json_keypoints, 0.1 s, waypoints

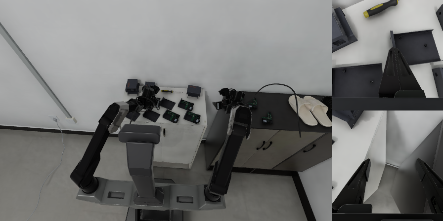R 509 -393 81, 77 21 -60, 28 -96 2, 69. L 531 -4 58, 71 -43 -56, -52 -86 0, 0. Camera -218 -93 934, 60 3 -80, 6 -100 0
{"right": {"points": [417.1, -418.8, 153.5, 497.0, -350.6, 80.4, 521.7, -435.7, 81.8]}, "left": {"points": [446.3, 47.5, 125.4, 526.3, -12.3, 58.2, 536.6, 4.8, 58.2]}}

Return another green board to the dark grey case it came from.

{"right": {"points": [458.6, -505.2, 145.2, 559.2, -470.1, 74.2, 550.7, -558.8, 74.4]}, "left": {"points": [449.0, 44.7, 146.6, 531.7, -19.0, 86.6, 542.3, -2.1, 86.5]}}
